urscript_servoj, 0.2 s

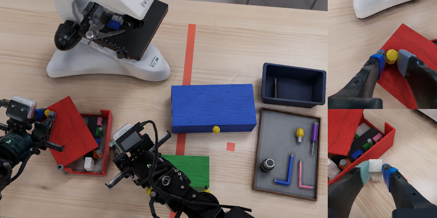R joints 14 1 -61 60 16 -9 -9, 266 130 58, 57 61 -55, 73 -69 -1, 17. L joints 5 -47 19 64 -41 -19 -6, 309 295 68, 80 -22 -56, -26 -97 2, 15. Camera 37 13 890, 35 3 -94, 9 -100 0
servoj([0.2442, 0.0249, -1.0595, 1.0556, 0.2780, -0.1557, -0.1561]) # right
rq_move(208) # right
servoj([0.0858, -0.8274, 0.3396, 1.1216, -0.7170, -0.3252, -0.0964]) # left
rq_move(214) # left

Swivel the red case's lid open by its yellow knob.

servoj([0.2438, 0.0256, -1.0518, 1.0595, 0.2747, -0.1579, -0.1657]) # right
rq_move(245) # right
servoj([0.1523, -0.8898, 0.3103, 1.0485, -0.7396, -0.4020, -0.1885]) # left
rq_move(255) # left
